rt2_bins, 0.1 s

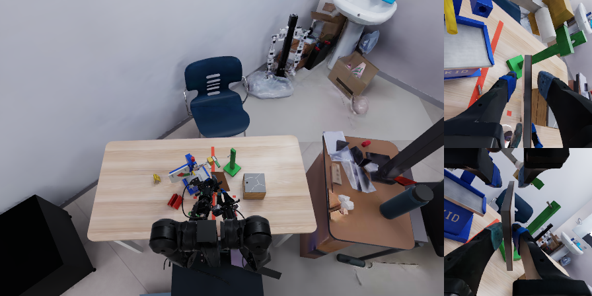R 275 -38 160, 95 28 14, 13 -76 63, 9. L 329 4 196, 88 -20 -43, 14 -76 63, 25. Camera -178 -35 1368, 50 -1 -87, -3 -100 0

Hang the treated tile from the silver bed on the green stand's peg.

0 128 128 128 127 127 132 255 121 130 131 128 128 129 185
